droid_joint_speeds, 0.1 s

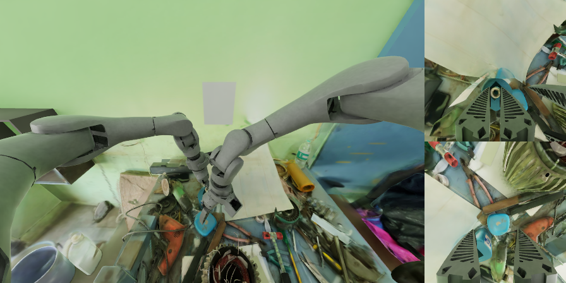R joints 58 -19 -125 -115 -35 29 41, 392 35 132, 14 14 -98, -71 70 0, 111. L joints -35 38 94 -98 -84 70 -2, 522 57 139, 11 -21 -97, -87 -49 1, 27. Base. Camera 54 25 702, 86 1 -51, 1 -100 -1

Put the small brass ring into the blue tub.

[0.00, 0.00, 0.00, 0.00, 0.00, 0.00, 0.00, 0.07, -0.14, -0.05, 0.52, 0.08, -0.09, -0.34, 0.00, 0.90, 0.000, 0.000, 0.00]
